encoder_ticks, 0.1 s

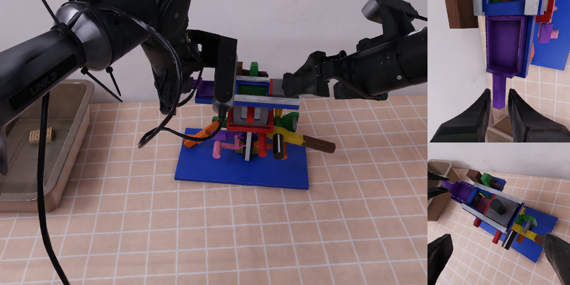R joints 9 94 -75 45 45 -33, 415 -125 224, 46 58 -67, 41 -81 -42, 99. L joints -29 117 -110 14 60 62, 475 77 194, 52 -2 -85, -85 11 -52, 20. Camera 14 18 543, 68 2 -73, -1 -100 -3
2154,3120,1196,2560,2556,1672,99,1718,3375,796,2206,2727,2751,20

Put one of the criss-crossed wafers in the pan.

2154,3120,1196,2560,2556,1672,100,1718,3350,796,2200,2744,2749,19
